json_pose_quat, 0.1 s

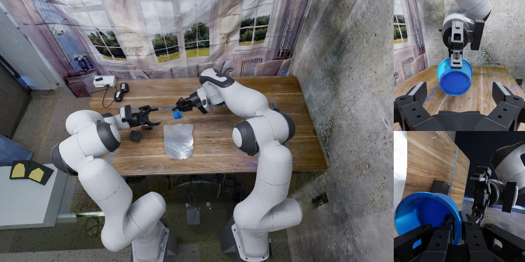R 581 108 232, -19 88 -43, -17 40 90, 7. L 557 203 220, 17 -98 0, -98 -17 0, 85. Camera -165 26 1256, 51 -2 -86, -5 -100 0
{"right": {"position": [0.581, 0.108, 0.232], "rotation": [0.035, 0.121, -0.836, -0.534], "gripper": 0.007}, "left": {"position": [0.557, 0.203, 0.220], "rotation": [0.452, 0.541, -0.456, 0.542], "gripper": 0.085}}

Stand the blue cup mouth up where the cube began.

{"right": {"position": [0.584, 0.066, 0.207], "rotation": [0.030, 0.147, -0.882, -0.447], "gripper": 0.000}, "left": {"position": [0.556, 0.202, 0.220], "rotation": [0.452, 0.542, -0.457, 0.541]}}
